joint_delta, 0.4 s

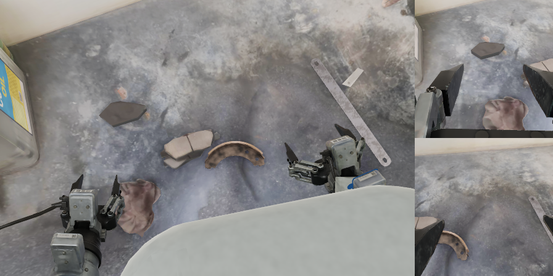R joints -113 71 28 122 12 -13 2, 304 -209 228, 81 13 -57, 16 -99 -1, 101. L joints 114 -71 -27 -123 -11 16 -2, 298 193 225, 78 -17 -60, -21 -98 0, 62. Camera 86 32 1212, 24 -5 -97, -20 -98 0

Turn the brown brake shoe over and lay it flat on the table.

L426572558537532536548496
